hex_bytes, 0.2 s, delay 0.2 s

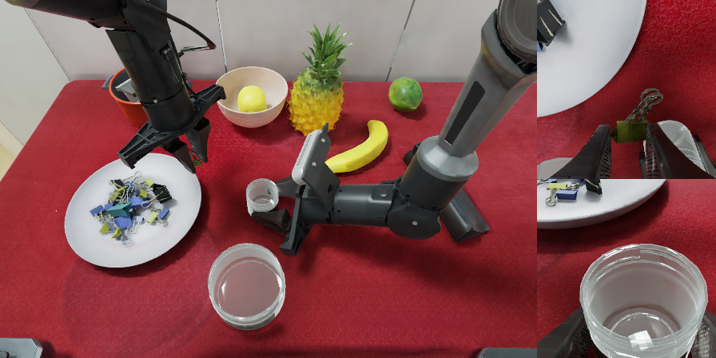R -9 433 267, -84 44 31, 35 1 94, 51. L -116 353 294, 13 99 -7, 64 -3 76, 18. Camera 458, -1 81 59, 100 1 0

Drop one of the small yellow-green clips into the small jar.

80080080080080080087C7248868467757C39ACE24
